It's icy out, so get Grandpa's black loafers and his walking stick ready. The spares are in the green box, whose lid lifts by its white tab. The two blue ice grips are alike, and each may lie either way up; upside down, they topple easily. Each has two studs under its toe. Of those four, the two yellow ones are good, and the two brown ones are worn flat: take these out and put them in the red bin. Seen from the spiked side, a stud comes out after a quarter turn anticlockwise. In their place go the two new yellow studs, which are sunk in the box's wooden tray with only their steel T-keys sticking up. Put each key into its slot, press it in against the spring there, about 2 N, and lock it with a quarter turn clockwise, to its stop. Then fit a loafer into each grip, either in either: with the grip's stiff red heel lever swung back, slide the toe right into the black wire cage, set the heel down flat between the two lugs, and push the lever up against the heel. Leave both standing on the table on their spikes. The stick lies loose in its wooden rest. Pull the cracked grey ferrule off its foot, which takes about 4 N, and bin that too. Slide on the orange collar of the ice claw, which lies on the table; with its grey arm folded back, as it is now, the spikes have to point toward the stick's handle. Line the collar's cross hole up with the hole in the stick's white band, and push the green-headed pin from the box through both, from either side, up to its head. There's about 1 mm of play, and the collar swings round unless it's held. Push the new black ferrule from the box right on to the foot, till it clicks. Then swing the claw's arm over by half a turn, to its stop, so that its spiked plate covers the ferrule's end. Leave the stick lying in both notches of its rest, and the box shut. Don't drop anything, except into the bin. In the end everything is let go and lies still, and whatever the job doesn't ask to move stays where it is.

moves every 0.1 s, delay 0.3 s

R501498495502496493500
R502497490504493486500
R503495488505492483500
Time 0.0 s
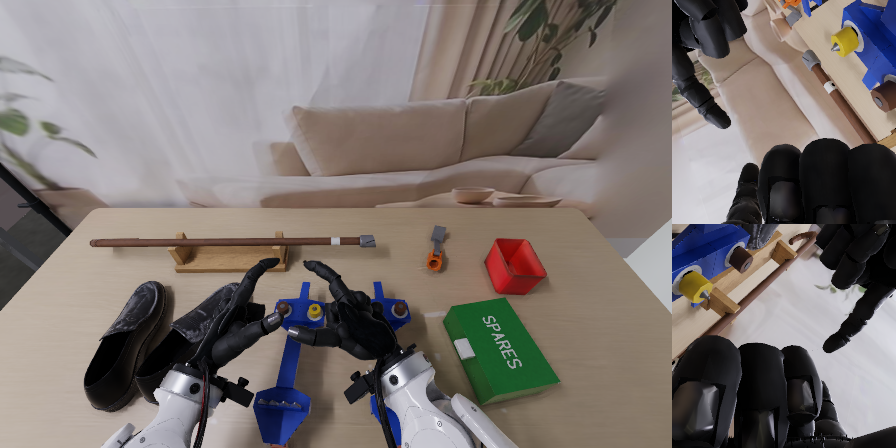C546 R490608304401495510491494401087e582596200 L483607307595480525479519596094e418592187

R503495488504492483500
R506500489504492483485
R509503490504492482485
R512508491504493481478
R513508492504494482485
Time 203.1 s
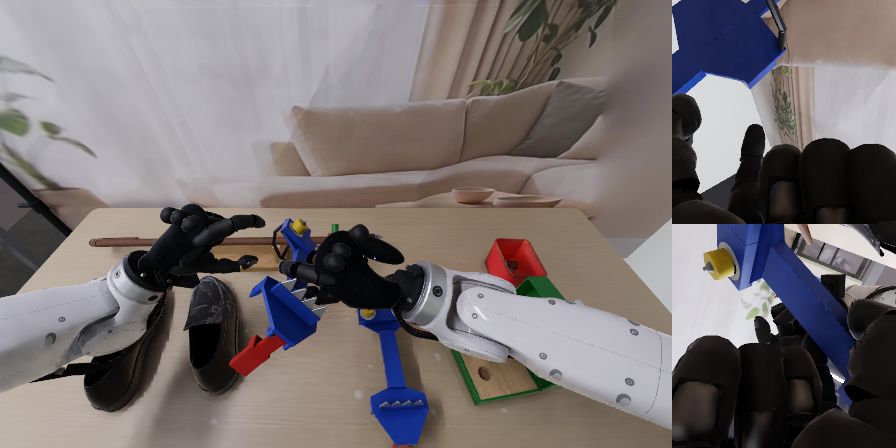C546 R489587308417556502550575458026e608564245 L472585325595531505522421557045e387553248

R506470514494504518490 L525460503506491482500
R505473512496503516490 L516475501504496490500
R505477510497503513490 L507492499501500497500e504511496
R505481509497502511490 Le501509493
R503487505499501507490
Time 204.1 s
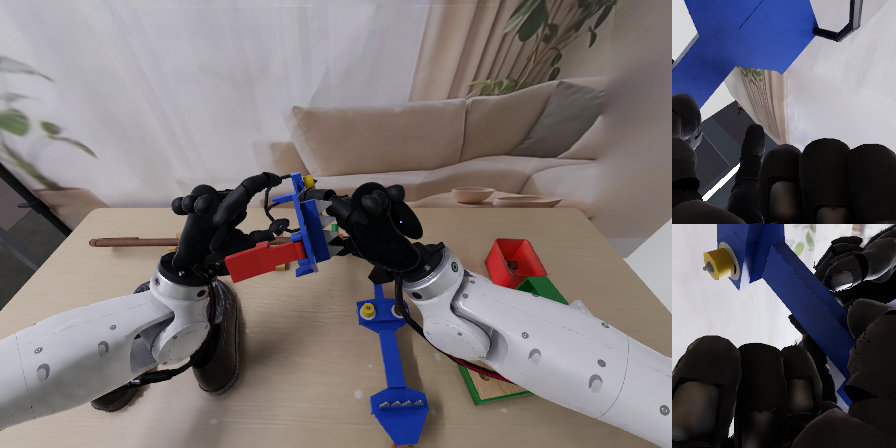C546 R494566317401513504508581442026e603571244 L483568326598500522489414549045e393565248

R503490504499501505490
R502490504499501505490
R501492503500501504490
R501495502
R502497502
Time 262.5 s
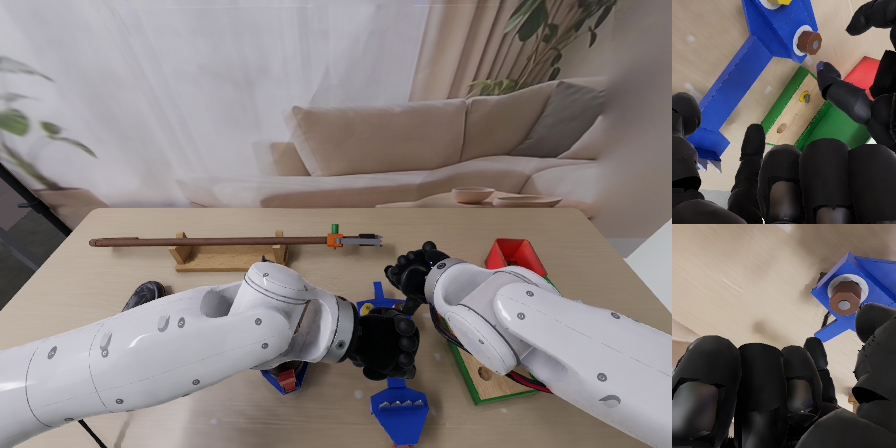C546 R537624320480598494503495400033e609570235 L523624293500599511600499504044e411572259

L507506499
L507506498
L507506498499500500500
L506507498
L504505499
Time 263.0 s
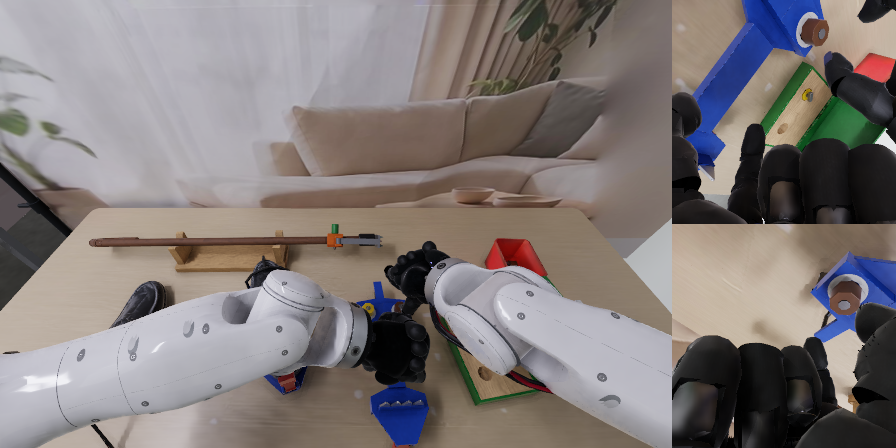C546 R537624320480598494503495400033e609570235 L527627293500599511600499504044e415574260

L502502498
L501501498
L501501498
L501501498
L501501498
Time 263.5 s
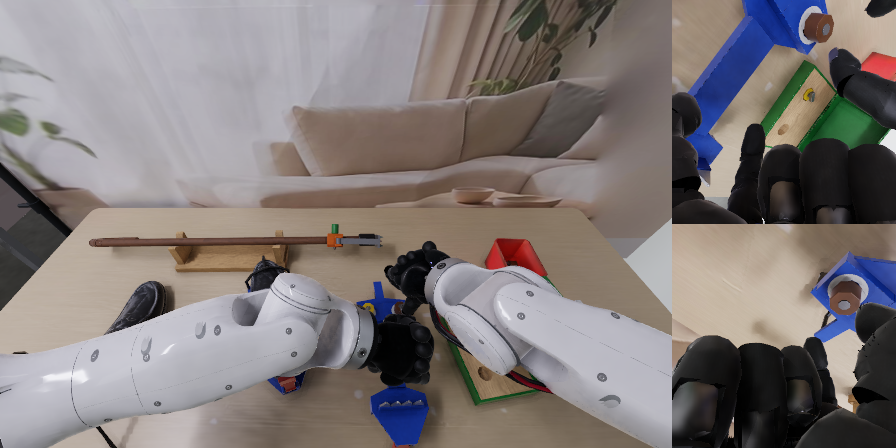C546 R537624320480598494503495400033e609570235 L528629293500600510600499504044e416575260

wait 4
L500508500
L500515500
L500518499
L500514499499501501500
L500511499
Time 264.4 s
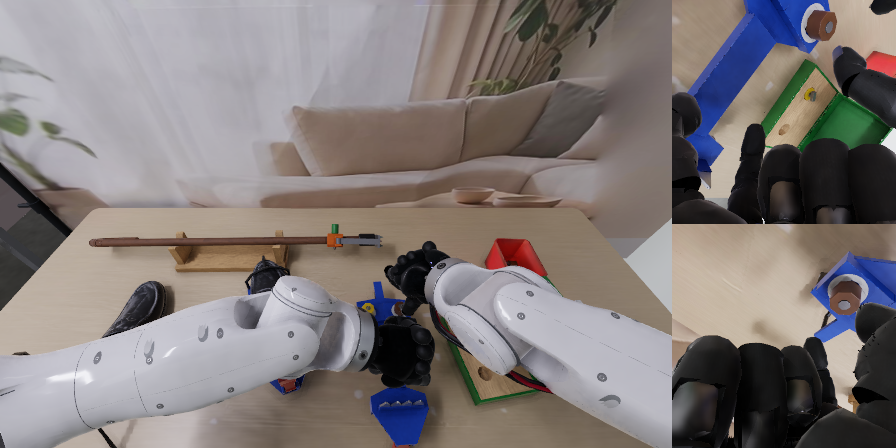C546 R537624320480598494503495400033e609570235 L529631292500599510600499504044e417575260

L499506500
L500505500
L500507500
L500508500
L499508501
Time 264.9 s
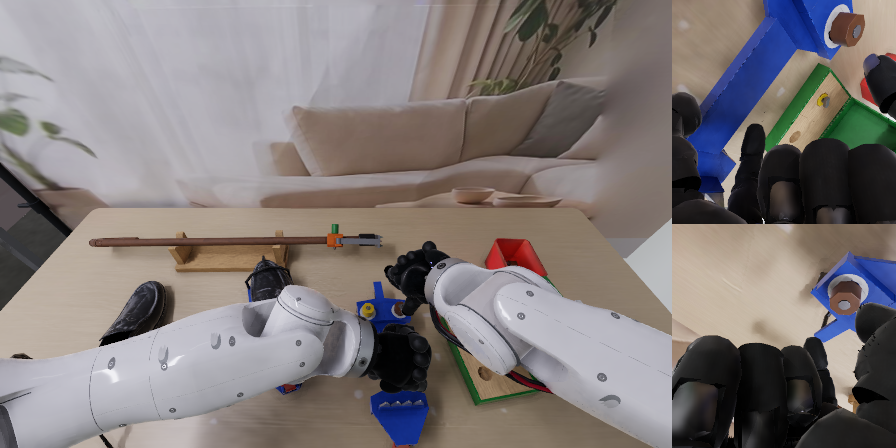C546 R537624320480598494503495400033e609570235 L529636292500600510600500503044e418576259

L500506501
L499504500500500501460
L500501500500500500460
L500500500500500500476
L500500500500500500476
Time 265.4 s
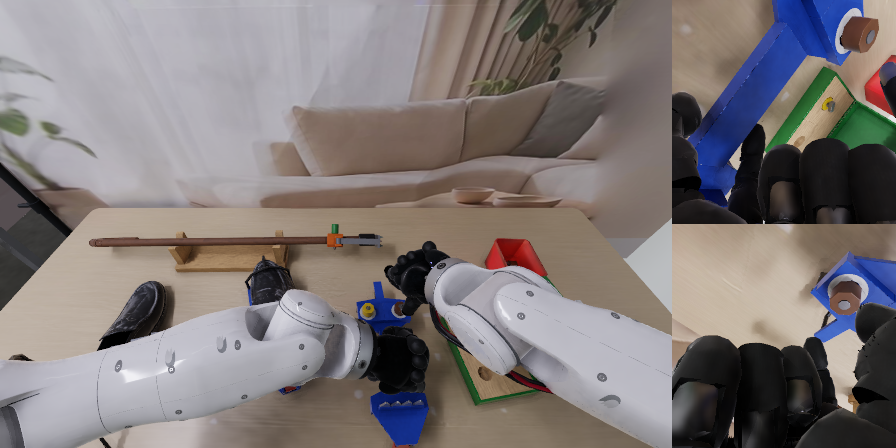C546 R537624320480598494503495400033e609570235 L529639292499600509600501503028e419577259

L500500500500500500476
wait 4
R499508500
R498514500
R497518498499501500500
R497515498
R497511498
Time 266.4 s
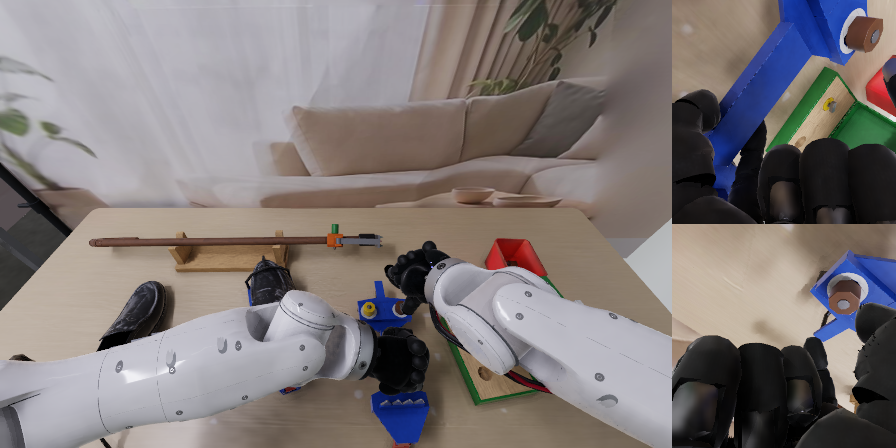C546 R537626321480598495503496400033e609570235 L529640292499600509600500503028e419577259

R498509498
R498508498
R497509498
R497507498
R498505498500500500490
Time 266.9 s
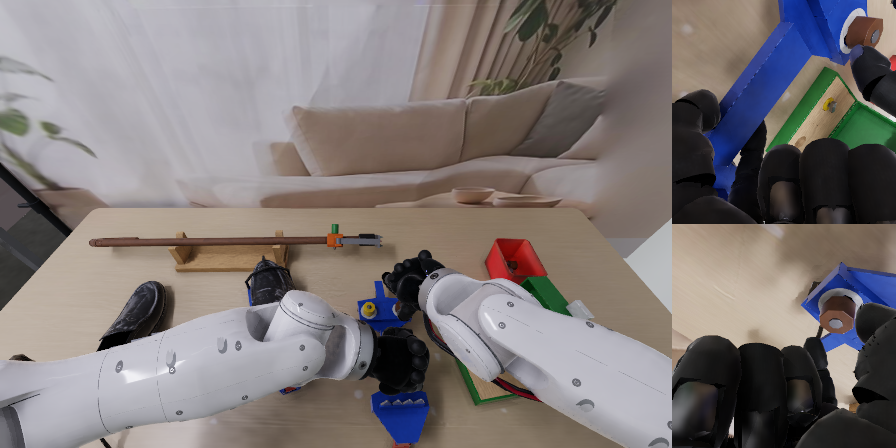C546 R536632320480598495502495400033e608572235 L529640292499600509600500503028e419577259

R498504499500500500490
R498504498500500500493
R498504498
R498503498499500500478
R498502499499500500478
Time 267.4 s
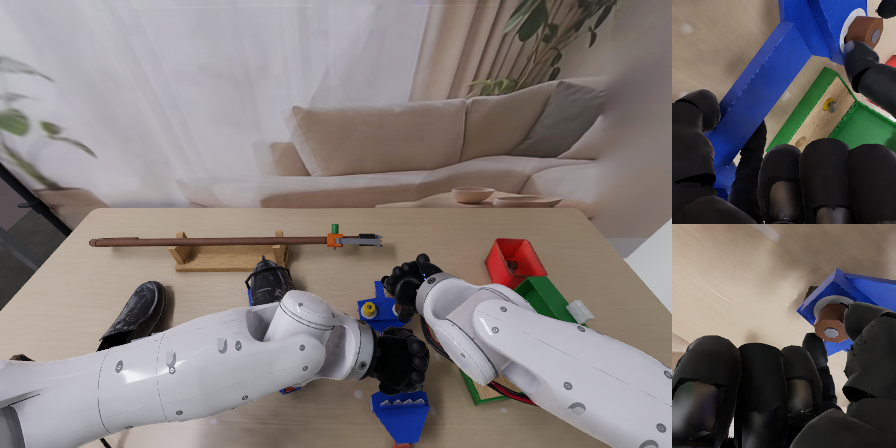C546 R536633320480598496502496400024e607573235 L529640292499600509600500503028e419577259

R499502499499500500483
R499502499500500500483
R499501499500500500483
R499501499
R499501499
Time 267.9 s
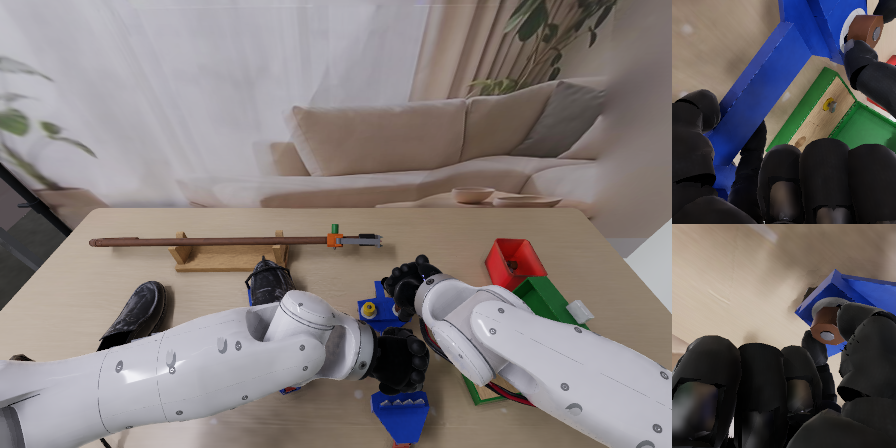C546 R536634320480598495501496400020e607573234 L529640292499600510600500503028e419577259

R499501499
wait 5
R499501499500492500490
R500500499500484501490
R501500499499481501490
R501500499500481501490
R501500500500481501490
R501500499500481501490
R501500499500482500490
R501500499499482500490
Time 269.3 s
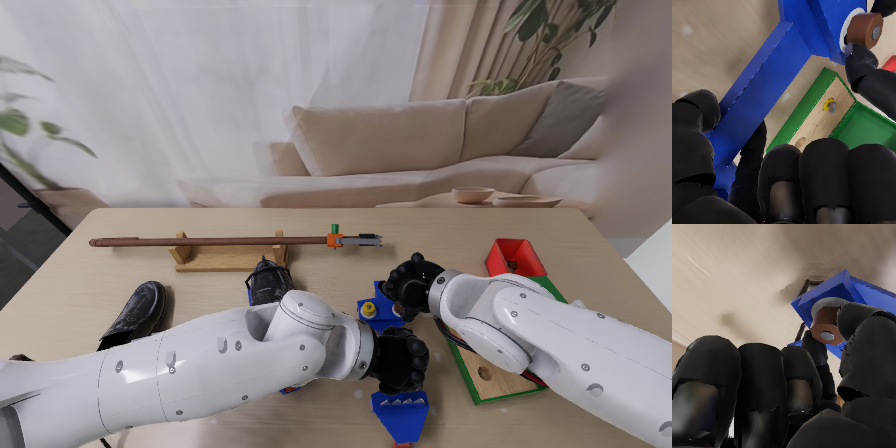C546 R535634320481598489533496406020e611569234 L529640292499600510600501503028e419577259

R500500499499481501490
R500500499500481501490
R500500499500481501490
R500500500500481501490
R500500500499481501490
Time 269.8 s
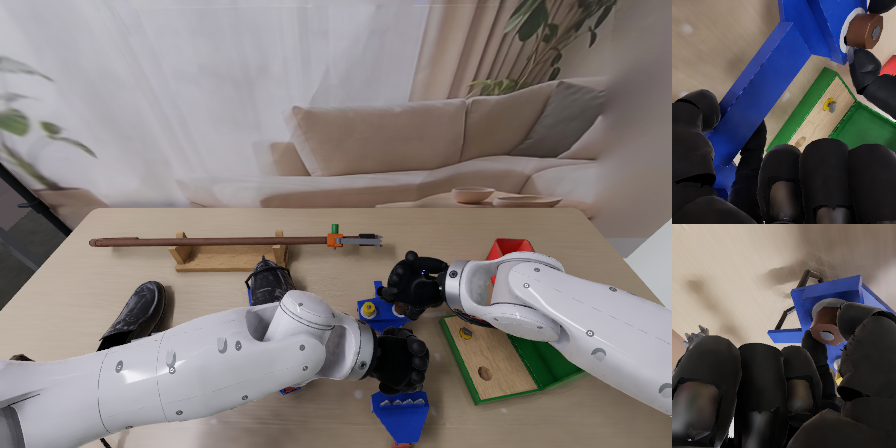C546 R535634320484597483563497422020e611566237 L529640292499600509600500503028e419577259

R499500500499482501490
R499500500500482501490
R499500500500482501490
R500500500499482501490
R500500500499481501490
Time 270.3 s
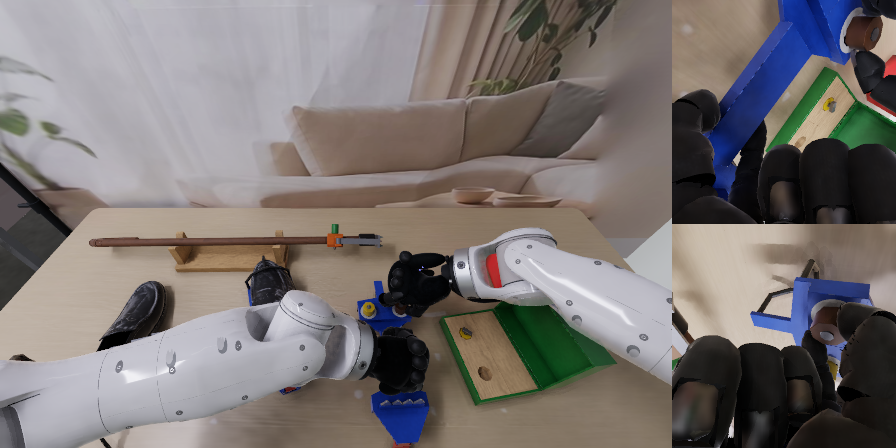C546 R536634319490597479585498448020e608564244 L529640292499600509600500503028e419577259

R500500500499481500490e488483527
R500500500499482500490e486479528
R501500500500482500490
R501500500500482501490
R501500500499481501490
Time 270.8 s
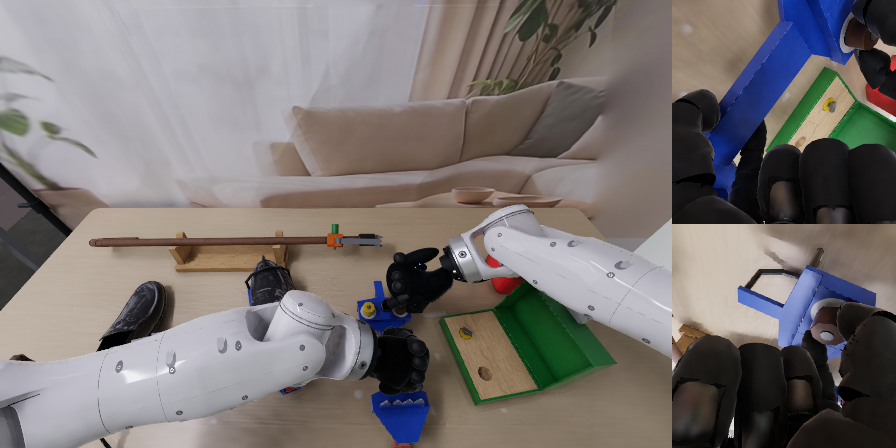C546 R535634319495597476597499477020e602561254 L529640292499600509600500503028e419577259

R501501500499481500490
R501501500500490499490
Re495493506
Re499494503
hold
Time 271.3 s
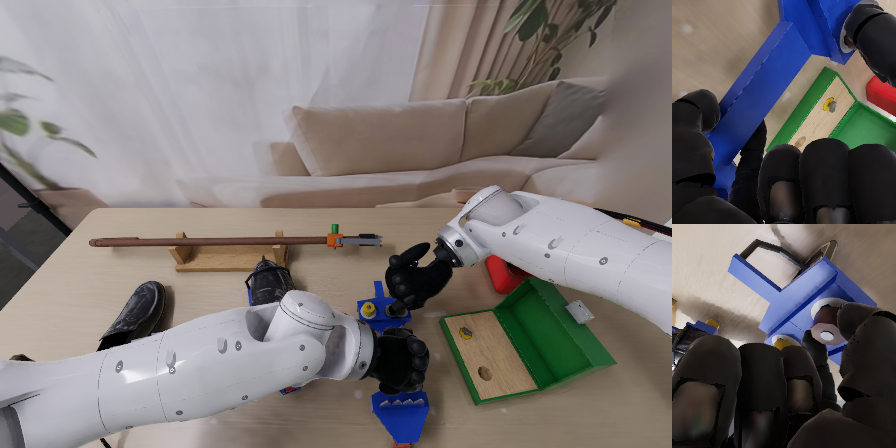C546 R536634319502597475600501508020e592555266 L529640292499600509600500503028e419577259

hold
hold
R500498500500502500490
R500497500500504500490
R500494500
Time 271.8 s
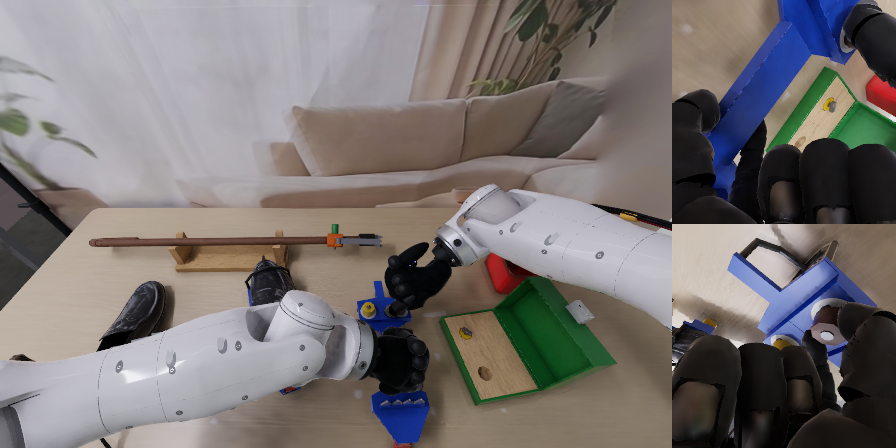C546 R536634319502597475600500509020e591553267 L529640292499600510600500503028e419577259

R500492500
R500494500
R499493501e500489504
R499491501e500487504
R500493501
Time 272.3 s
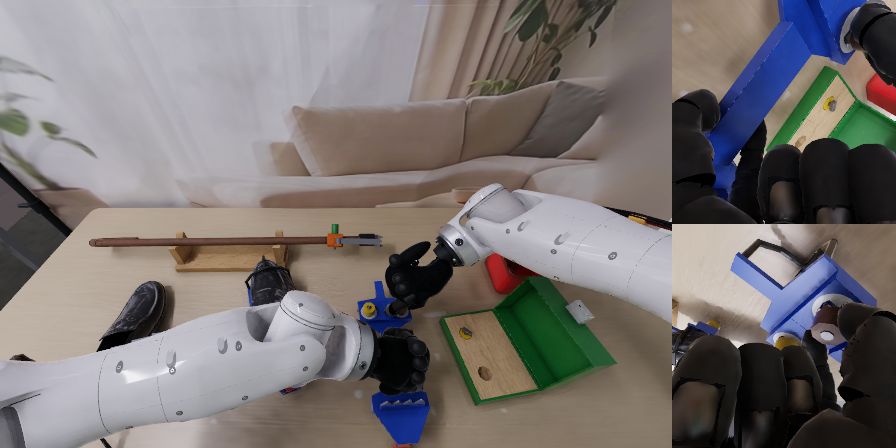C546 R536632319502597475600499506020e593552266 L529640292499600509600500503028e419577259

R501494501
R501492501
R500493501
R499496501
R499498501e498494503
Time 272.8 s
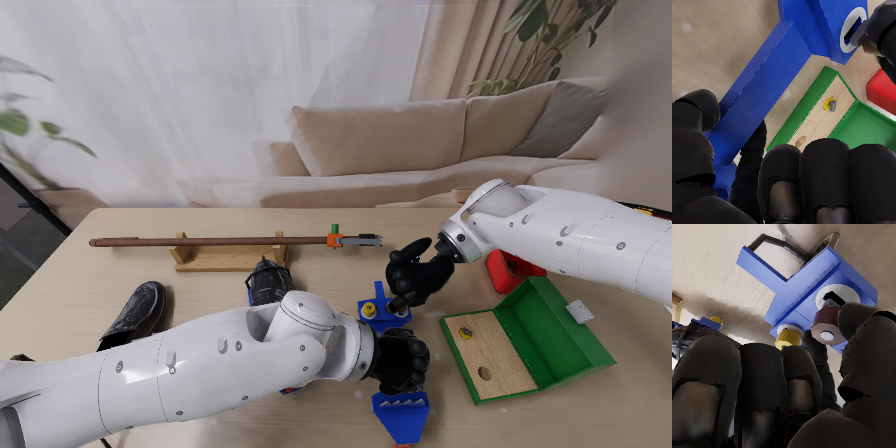C546 R536629319502597475600500506020e594549267 L529640292499600509600500503028e419577259

R500497502e498494503
R501499501
hold
hold
hold
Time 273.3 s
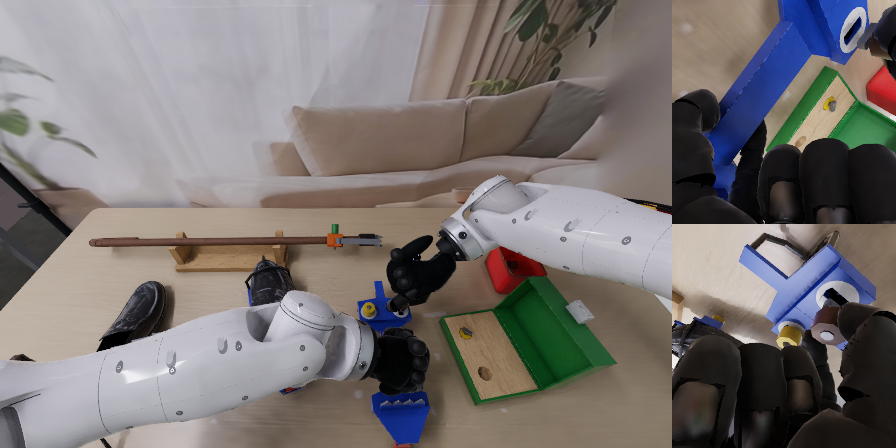C546 R536629319502597475600499506020e594547267 L529640292499600509600500503028e419577259

hold
hold
hold
hold
R510490505501503499490
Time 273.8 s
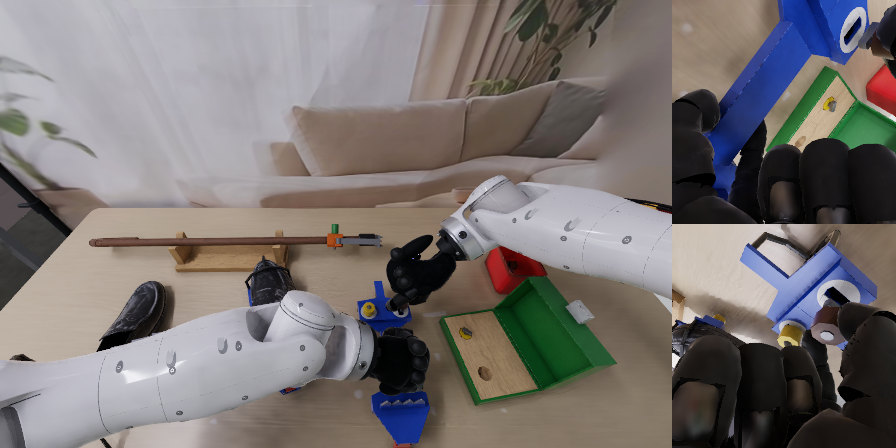C546 R536628319502597475600500506020e595546266 L529640292499600509600500503028e419577259

R520479509502507498490
R521478510502507498490
R522488511502508498490
R528497513503510497490
R535499515504511496490e513490491
R523499509502507498490e507489496
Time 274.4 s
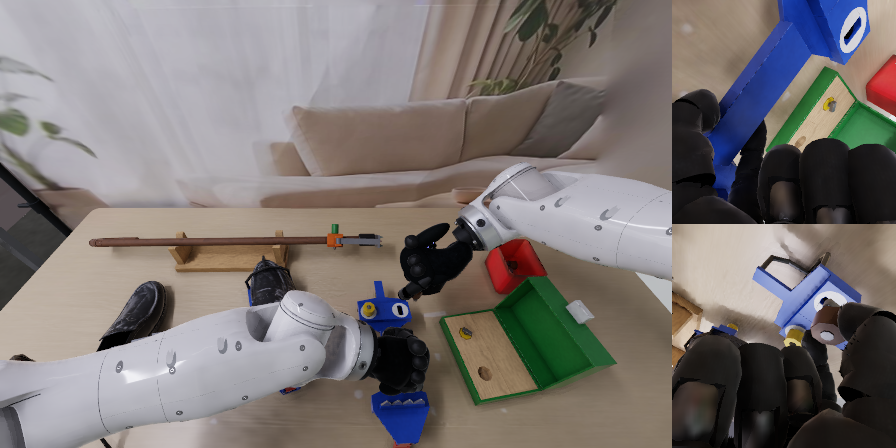C546 R543622322502597477600497497020e600543264 L529640292499600509600500503028e419577259

R525500509502507497490 L500494500
R531501512503510496490 L500489500
R537500516503512496490 L502484500
R522499511502508498490 L503487500
R523499511503508498490 L501489500500497499490
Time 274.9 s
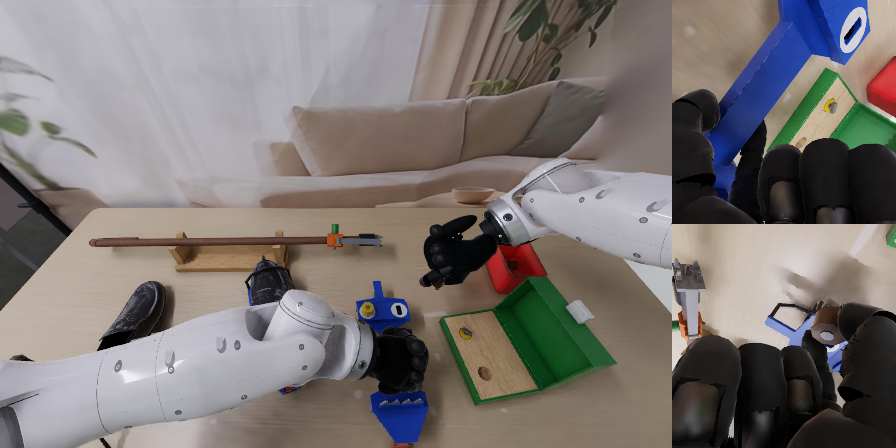C546 R556622328504598481598492482020e605540260 L528639292498600509600501503028e419577259

R529500512503510497490 L500489500500494500490
R535500515503512497490e506494494 L501488499500494499490
R523500510502508498490e503493498 L502490498500497498490
R527500510502507496490 L501493499500496499490
R531500512503510496490 L500494499500494500490
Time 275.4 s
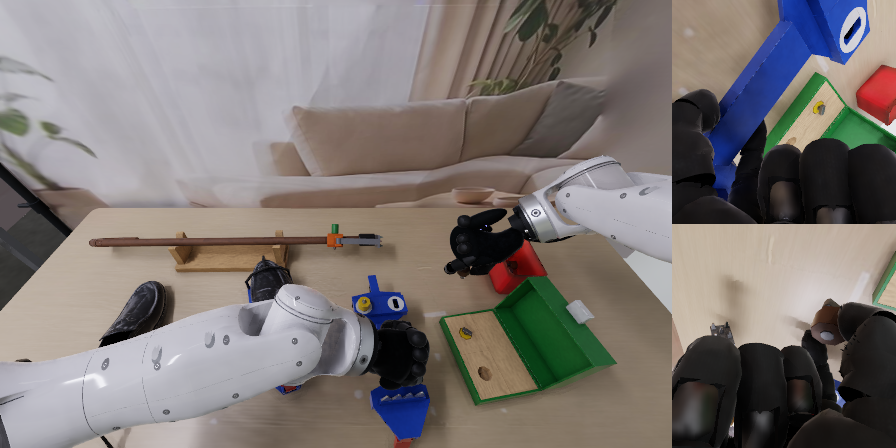C546 R571622335506599486592489463020e609539256 L528633293497600509599502510028e417577258

R537499516504512496490 L500493498500493499490
R524500510503508498490 L501495498500496499490
R524500510502508498490 L501495499500496499490
R530500513503510497490 L501494500500494499490
R536499516504512496490 L501493499500493499490
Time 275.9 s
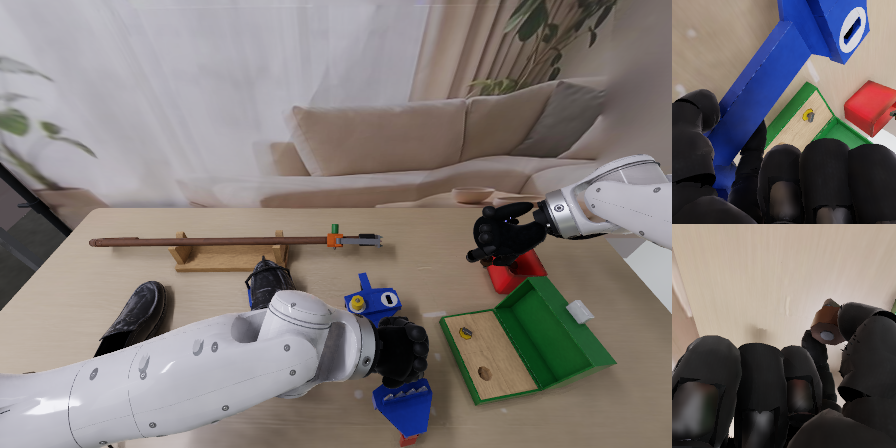C546 R585622340510599489585486449020e610538255 L527632293496600509598502519028e416578256

R524499510502508498490 L501495498500496499490
R524500510502508498490 L501495498500496499490
R529500513503510497490 L500494499500494499490
R535500515504512496490 L500493499500493499490
R523500510502508498490 L501495498500495499490
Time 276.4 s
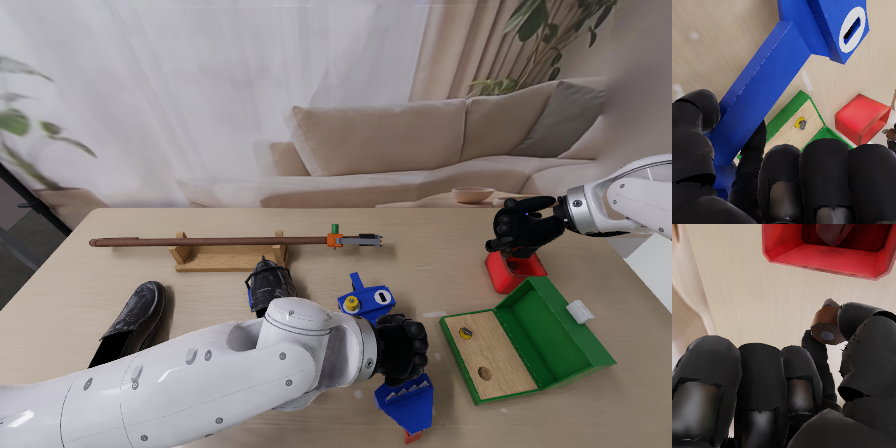C546 R598622346513599492575485436020e611539254 L526630294495599509596502529028e416580254

R515510506501505499490 L501495498500495499490
R511517506501504499490 L501495499500494499490
R512520504501504499490 L502494499500494499490
R507512502 L503495498500496499490
R504505500 L502499498500495499490
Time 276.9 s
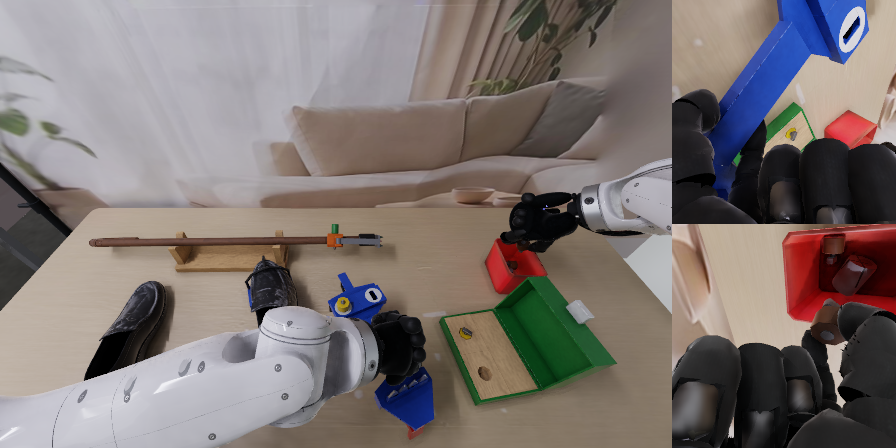C546 R609625351517598494565484426020e609541255 L524629295494599509591502541028e416582252

L501504499501492499490
L502507498500495499490
L504507495
L503507498
L503506499
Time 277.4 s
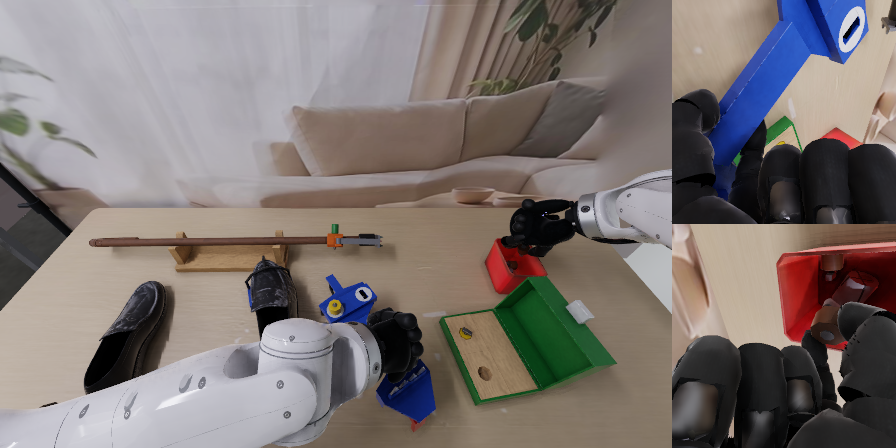C546 R611628351517598494564485424020e608543257 L524630295493599508586502550028e417583250

L503506498
L503506498
L503504498
L503501498
L504498498
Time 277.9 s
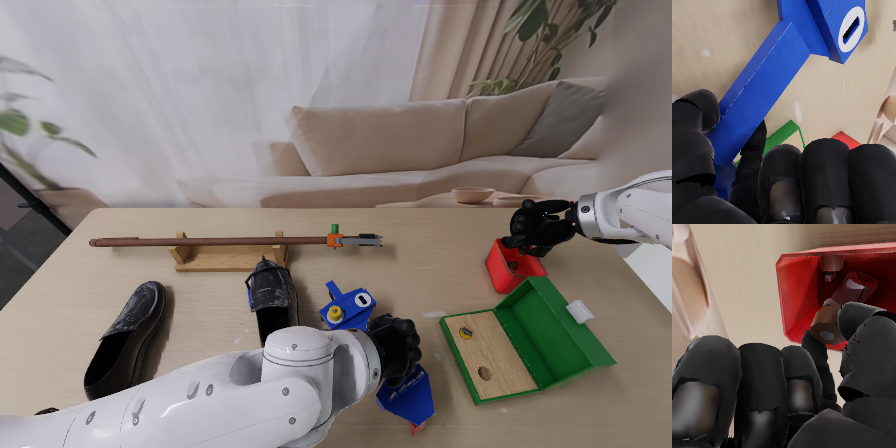C546 R611628351517598494564485424020e607543257 L523634295493599508586502550028e417584249

L504498499
L504498499
L502499499
hold
hold
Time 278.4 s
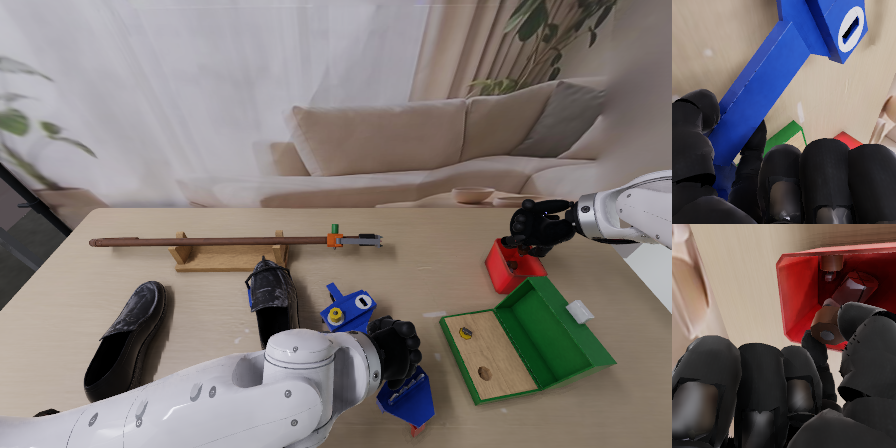C546 R611628351517598494564485424020e607543257 L524634294494599508586502550028e417584249

R500500500500500500523
R500500500500500500523
R500500500500500500517
hold
hold
hold
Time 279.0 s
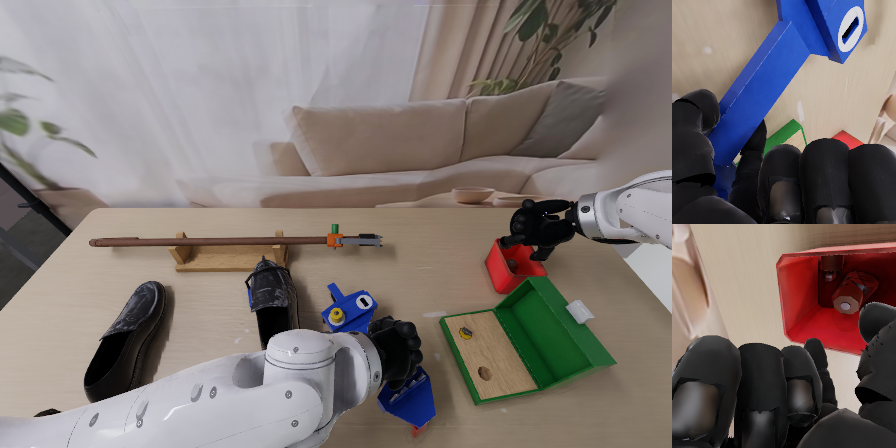C546 R611628351517598494564485424036e607543257 L524634294494599508587501550028e417585249

hold
hold
hold
hold
hold
